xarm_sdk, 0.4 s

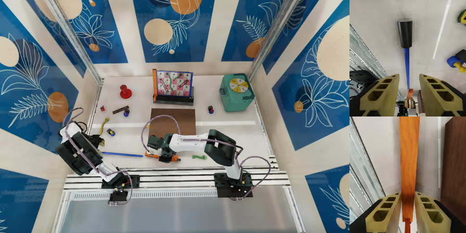R 129 62 25, 2 12 -99, 98 -21 0, 22. L 171 426 64, -3 -25 -97, 99 -11 0, 37. Camera -146 7 973, 50 0 -87, -2 -100 -1
right.set_servo_cartesian([129.4, 62.0, 24.8, -179.8, -7.0, 78.1])
right.set_gripper_position(197)
left.set_servo_cartesian([171.0, 426.3, 63.9, -179.9, 14.7, 83.6])
left.set_gripper_position(336)

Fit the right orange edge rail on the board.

right.set_servo_cartesian([128.3, 68.8, 82.0, -180.6, -9.2, 78.1])
right.set_gripper_position(0)
left.set_servo_cartesian([171.0, 426.2, 63.9, -179.9, 14.7, 83.6])
left.set_gripper_position(347)
